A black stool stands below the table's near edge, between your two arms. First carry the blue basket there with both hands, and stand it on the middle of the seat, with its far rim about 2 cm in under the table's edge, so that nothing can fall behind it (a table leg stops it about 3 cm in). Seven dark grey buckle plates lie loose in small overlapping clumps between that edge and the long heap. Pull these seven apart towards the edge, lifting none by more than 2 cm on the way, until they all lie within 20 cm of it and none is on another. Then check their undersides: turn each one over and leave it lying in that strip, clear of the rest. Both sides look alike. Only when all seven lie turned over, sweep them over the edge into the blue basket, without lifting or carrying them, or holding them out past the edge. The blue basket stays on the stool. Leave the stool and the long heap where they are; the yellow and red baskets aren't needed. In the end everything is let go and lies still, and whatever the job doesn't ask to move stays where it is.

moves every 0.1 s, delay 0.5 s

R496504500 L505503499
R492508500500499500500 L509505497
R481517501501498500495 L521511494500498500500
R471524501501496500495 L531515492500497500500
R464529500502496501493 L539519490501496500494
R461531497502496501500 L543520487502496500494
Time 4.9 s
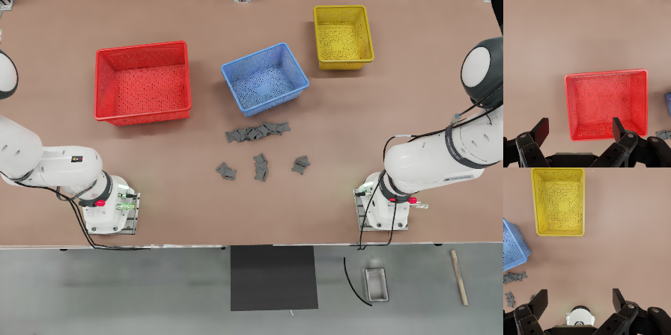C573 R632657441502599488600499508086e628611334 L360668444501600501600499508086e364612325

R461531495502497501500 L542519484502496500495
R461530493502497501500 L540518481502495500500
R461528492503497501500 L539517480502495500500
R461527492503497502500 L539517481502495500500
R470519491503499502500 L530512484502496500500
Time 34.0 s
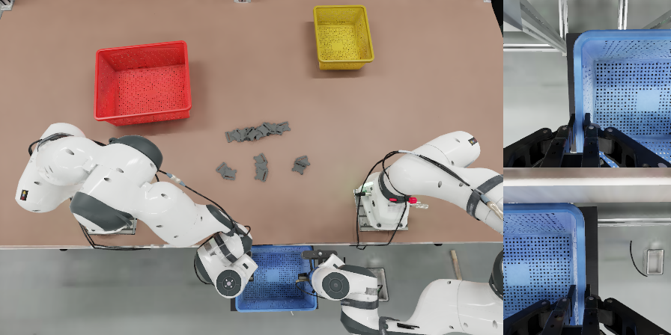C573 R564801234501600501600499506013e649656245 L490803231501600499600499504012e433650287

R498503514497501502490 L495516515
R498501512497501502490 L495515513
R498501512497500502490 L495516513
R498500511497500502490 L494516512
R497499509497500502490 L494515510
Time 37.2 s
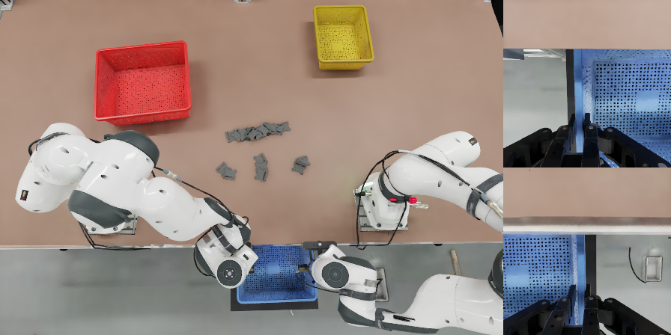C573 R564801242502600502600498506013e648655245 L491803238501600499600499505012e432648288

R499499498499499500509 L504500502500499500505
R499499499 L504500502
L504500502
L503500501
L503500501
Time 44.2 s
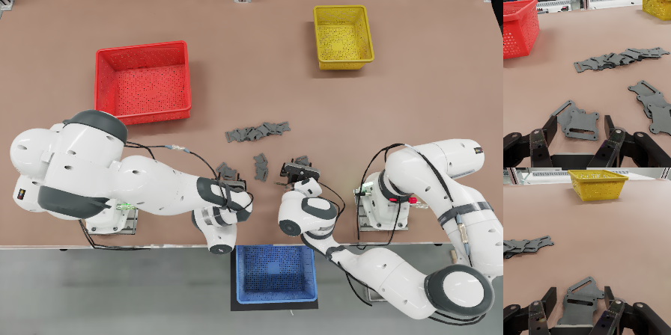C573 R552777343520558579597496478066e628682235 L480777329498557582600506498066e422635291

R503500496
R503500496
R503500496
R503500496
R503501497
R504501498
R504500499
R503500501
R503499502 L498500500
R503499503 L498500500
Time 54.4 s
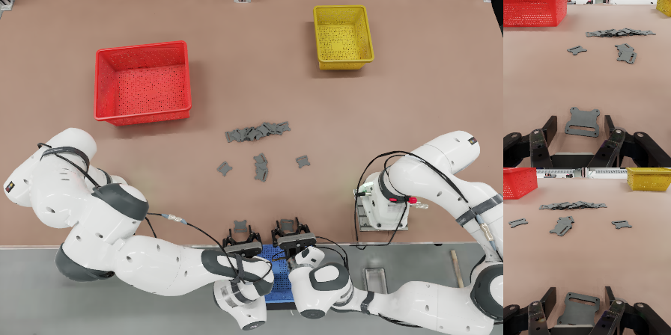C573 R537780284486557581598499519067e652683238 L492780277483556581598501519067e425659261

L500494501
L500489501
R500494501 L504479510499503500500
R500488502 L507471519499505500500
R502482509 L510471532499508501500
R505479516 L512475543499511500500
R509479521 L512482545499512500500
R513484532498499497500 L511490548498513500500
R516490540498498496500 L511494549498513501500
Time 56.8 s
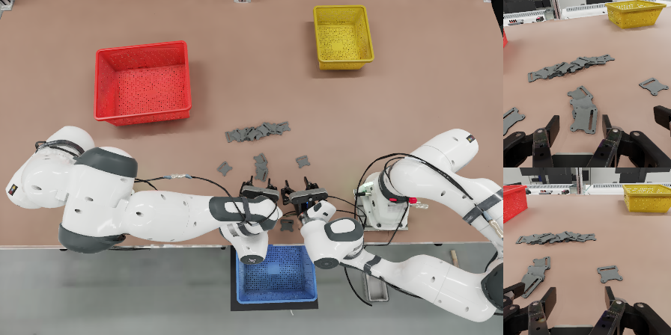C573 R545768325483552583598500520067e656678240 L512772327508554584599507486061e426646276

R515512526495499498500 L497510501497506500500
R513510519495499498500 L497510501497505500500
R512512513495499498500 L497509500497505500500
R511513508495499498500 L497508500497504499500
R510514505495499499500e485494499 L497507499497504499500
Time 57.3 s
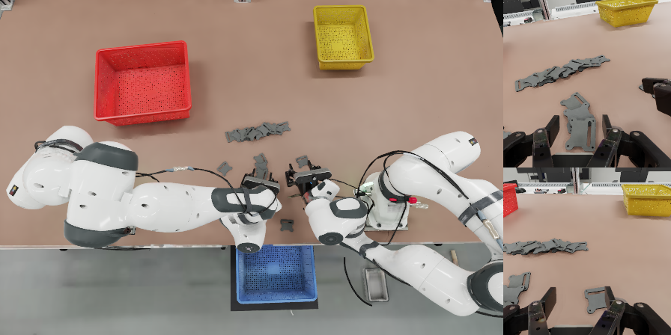C573 R549769340483554583598499521067e650677238 L513774331512555583598508480061e427646278

R510514504495499499500e487495499 L497507499497504499500
R508512503496498499500 L497507499497504499500
R506511503497498499500 L496505500498503499500
R504511504497499499500 L496502500
R503509504497499499500 L497499498
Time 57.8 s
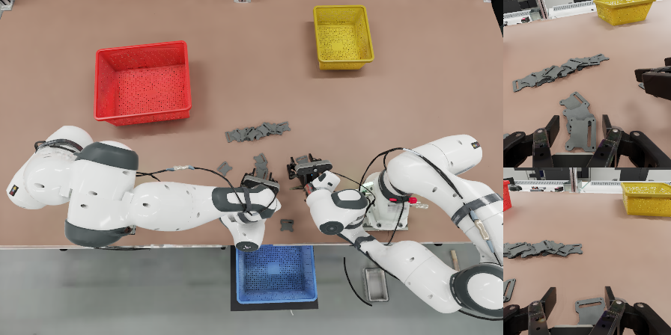C573 R551773347484554582598499520067e642677236 L513775332513555582597509479061e427646279

R502508503497499499500 L499497497
R501506502497499499500 L499496497
R501505501497499499500 L499496497
R501505500497499500500 L499497499
R501504500497499500500 L499498500
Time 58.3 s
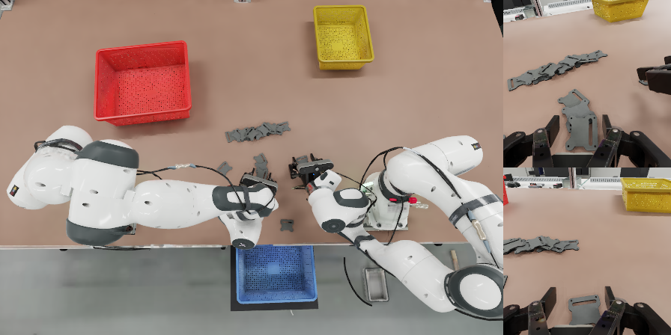C573 R553776348483555582598498521067e640678236 L512778332516556581597508475061e427646279

R502504500
R502503499
R502502498
R502502497
R502501497
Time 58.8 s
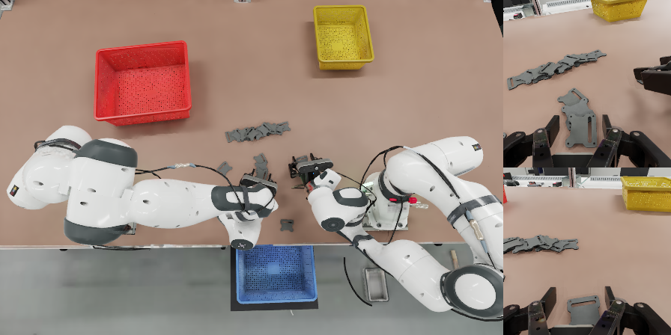C573 R553777348483556581598499521067e638678236 L512777331517557580596507475061e427645280

R502500498
hold
R501499501
R501498502
R501498502
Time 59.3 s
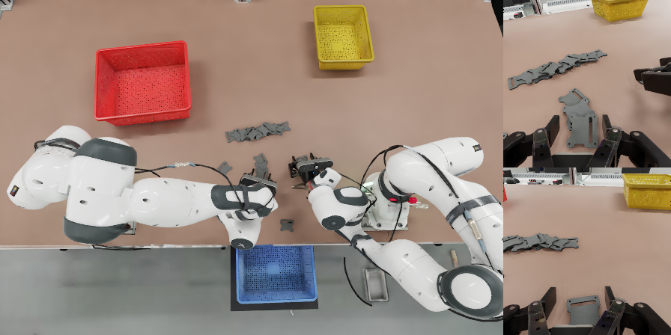C573 R553777349483557580598499522067e637678236 L512777331517557580597507475061e427645280

R501498502
R500498502
R500498502
R500498502
R500498501
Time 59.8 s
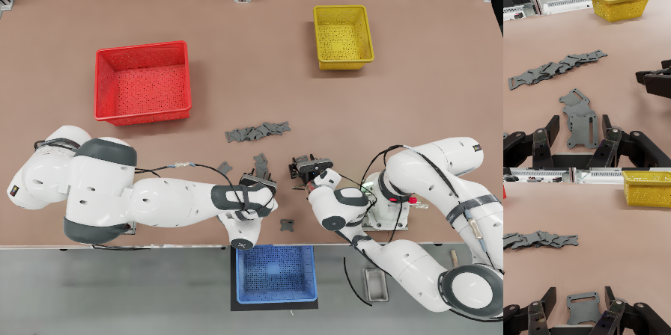C573 R553778348483558580598499522067e637677236 L512777332517557581597507475061e427645280

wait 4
R500501500 L500501498
R500502500 L499501495500501499500
R500505500 L498503491499501498500
R501508501 L496504488499501496500
R501510501 L495506489499500496500
R501511501 L494508491499500496500
R499511500 L494510495
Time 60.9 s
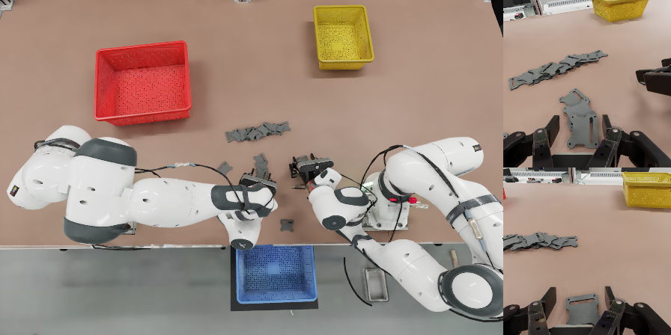C573 R553777348483558580598499521067e637677236 L512777331517557581596507475061e427645280

R498512499e498514498 L495511498
R497513499e499515498 L496513500
R497513499 L497514500
R496510500 L498514499
R495508502 L500513498
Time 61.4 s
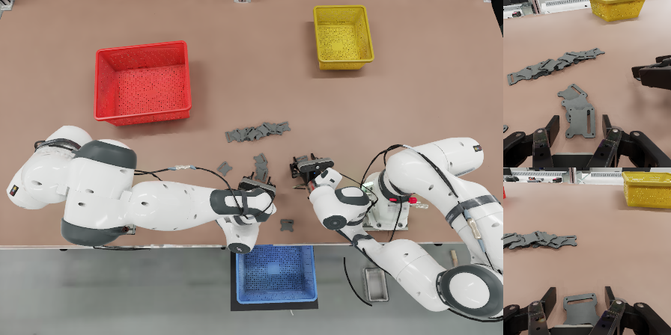C573 R554778349483557580598498522067e636677236 L512778328519557580596505474061e426645279

R494507502 L501511498
R494507503 L502509498
R494507503 L503508498
R495505504 L503507497
R495503504 L503507497
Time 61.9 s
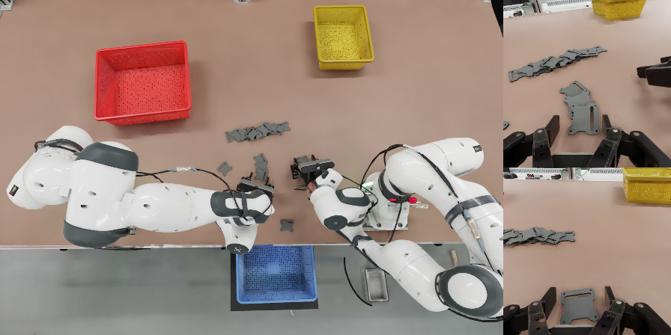C573 R555780348483559579598499522067e636678236 L510780328518556581596505474061e427646278

R496502504 L503506498
R498502502501499500460 L502505500499500499465
R499502501501500500460 L502505500500501500465
R500502499500500500460e504504500 L501505500500501500467
R501504496499500500475 L498506502500500501481
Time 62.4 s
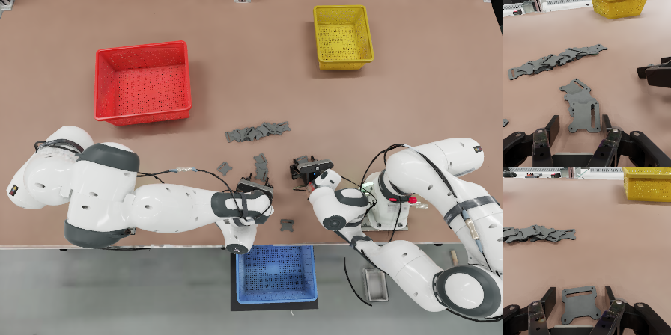C573 R554782348483559579598499522067e635679235 L510781328519557580597504474061e427646278

R502504495499500499477 L498506502499500501481
R502504495499500499477 L498506502499500501481
R502504495499500499477 L498506502
R502504495 L498506502
R502504495 L498506502
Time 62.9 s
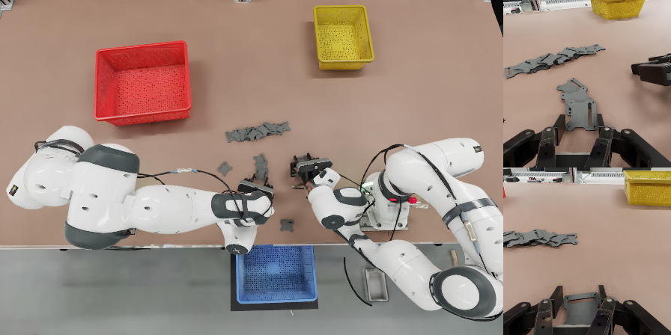C573 R553781350483557580598499522050e635682235 L511781327520556580596503474045e427647278

R502504495 L498506502
R502504495 L498506502
R502504495 L498506502
R502504495 L498506502
R502504495 L498506502
R502504495 L498506502
R502504495 L498506502
R502504495 L498506502
R502504495 L498506502
R502504495 L498506502
R502494495 L498495502
R502483495 L498483502
R502483491 L498484498499499501490
R502483488499501499490 L497484494
R505486480500502499490 L497484483499496500490
R507488474501503499490e545496508 L497485475499494500490
R506489468501504499490 L495486467499492500490
R505489466502505501490 L494487464500490500490
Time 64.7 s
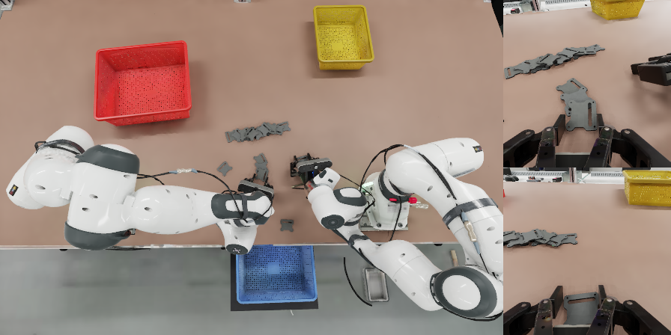C573 R553780349483557580598499522050e637682235 L512781328520556580596503474045e427647277

R503489467503506502490 L494490463500489501490
R502489469504506502490 L494492464500489502490
R501488470504506502490 L495494465501489503490
R501487471504506502490 L495496466501489503490
R501486471504507502490e519503506 L496496466501490504490
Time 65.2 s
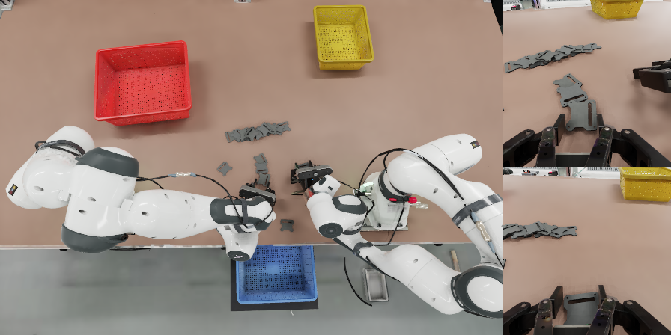C573 R554780338488561579598496518050e648681237 L513779319520557580597500476045e426647275

R501486470504507502490e516502506 L496496465500490504490
R501486469505506502490 L496495464500490505490
R501486469505506502490 L495494464500489505490
R502486469505506502490 L495494463500489505490
R502486469504507503490 L495495463500489505490
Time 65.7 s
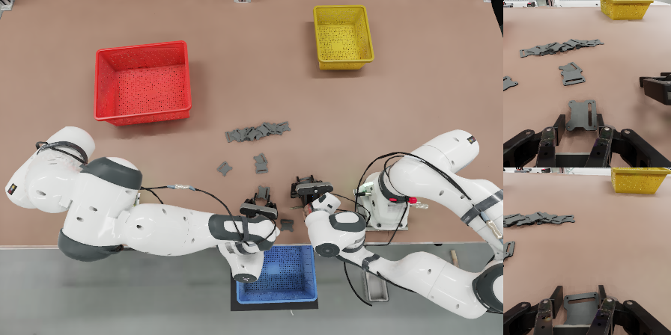C573 R556781326493561579599496511050e656681240 L514778307514557581599497485045e426650271

R502486468504507503490 L495496462499490505490
R502486468504507503490 L495498462499490506490
R501486468504506502490 L494500463499492506490
R501486468504506502490 L494501465499493506490
R500488468504506502490 L493501471499494506490
